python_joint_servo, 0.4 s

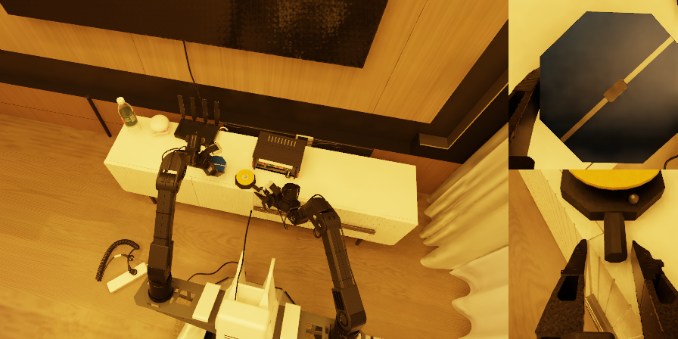R joints 35 136 -80 -49 20 -26, 439 71 15, 43 82 -37, 88 -47 -1, 29. L joints 4 111 -85 9 -27 40, 498 290 55, 43 -41 -80, -69 -73 0, 89. Camera -202 -51 1320, 49 12 -86, 24 -97 1
right.servo_j([0.610, 2.374, -1.393, -0.858, 0.353, -0.455])
right.gripper.move(0.029)
left.servo_j([0.076, 1.930, -1.481, 0.149, -0.475, 0.706])
left.gripper.move(0.089)

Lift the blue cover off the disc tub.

right.servo_j([0.660, 2.316, -1.323, -0.954, 0.111, -0.364])
right.gripper.move(0.030)
left.servo_j([0.074, 1.987, -1.417, 0.038, -0.471, 0.699])
left.gripper.move(0.048)
